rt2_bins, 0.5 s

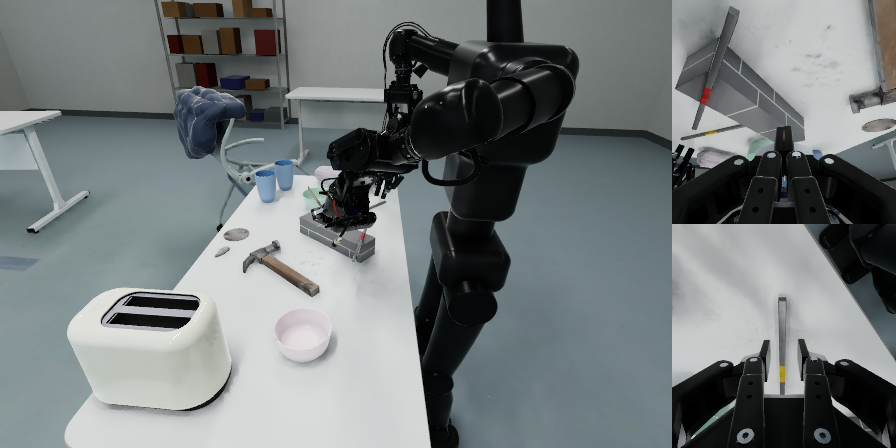R 237 -296 44, 24 26 -94, -74 68 0, 29. L 366 117 139, 23 -57 -79, 93 38 0, 3. Camera 283 904 572, 8 -87 -48, -100 -10 0

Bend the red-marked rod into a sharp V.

0 143 213 166 129 127 179 170 128 128 128 128 128 128 255
